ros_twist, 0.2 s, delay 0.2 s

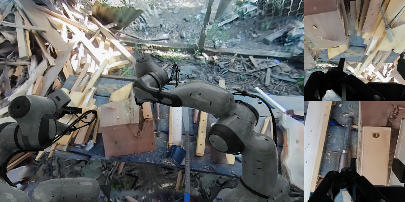R 487 77 224, -16 -3 -99, -17 99 -1, 66. L 352 443 400, 48 1 -88, 1 100 2, 89. Camera -88 31 1159, 55 2 -83, 2 -100 -1

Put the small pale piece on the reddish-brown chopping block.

right_twist: {linear: {x: -0.020, y: -0.143, z: -0.025}, angular: {x: -0.03, y: -0.22, z: -0.19}}
right_gripper: {position: 0.066}
left_twist: {linear: {x: 0.000, y: 0.000, z: 0.000}, angular: {x: 0.00, y: 0.00, z: 0.00}}
left_gripper: {position: 0.089}
